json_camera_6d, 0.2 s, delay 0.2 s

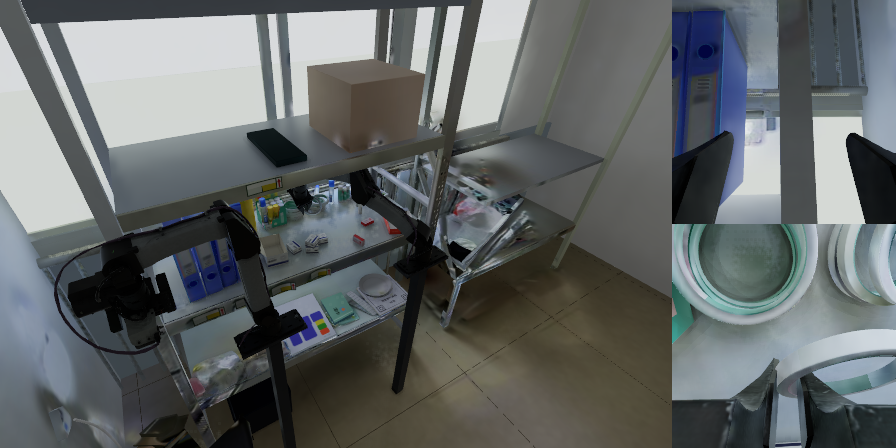R -142 -60 1533, -8 43 90, 88 -39 27, 13. L -501 185 892, -27 48 83, -85 28 -44, 87. Camera 901, 0 -82 -58
{"right": {"position": [-0.142, -0.060, 1.533], "rotation": [-0.466, -0.815, 0.344, 0.881, -0.391, 0.266], "gripper": 0.013}, "left": {"position": [-0.501, 0.185, 0.892], "rotation": [0.448, 0.830, -0.331, -0.852, 0.283, -0.441], "gripper": 0.087}}

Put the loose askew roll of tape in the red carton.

{"right": {"position": [-0.149, -0.062, 1.460], "rotation": [-0.688, -0.717, 0.111, 0.725, -0.676, 0.129], "gripper": 0.000}, "left": {"position": [-0.501, 0.184, 0.891], "rotation": [0.448, 0.831, -0.331, -0.852, 0.283, -0.441], "gripper": 0.087}}
